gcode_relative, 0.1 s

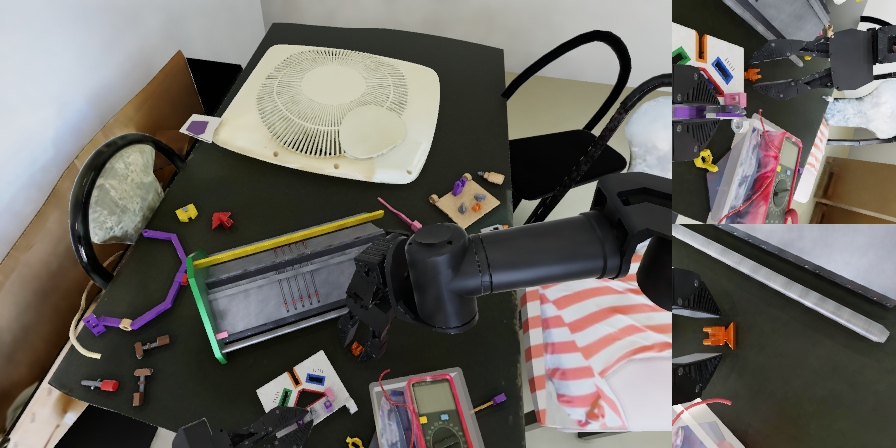R 358 10 33, -17 20 -97, -76 -65 0, 36. L 236 121 89, 35 -79 -50, -91 -41 0, 11. Camera 142 78 750, 57 -8 -82, -13 -99 0

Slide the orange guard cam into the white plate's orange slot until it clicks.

T1 G91 G1 X0.0 Y0.2 Z0.5 A0.1 B0.0 C0.1 S31.8
T2 G91 G1 X0.0 Y0.0 Z0.0 A0.0 B0.0 C0.0 S0.0
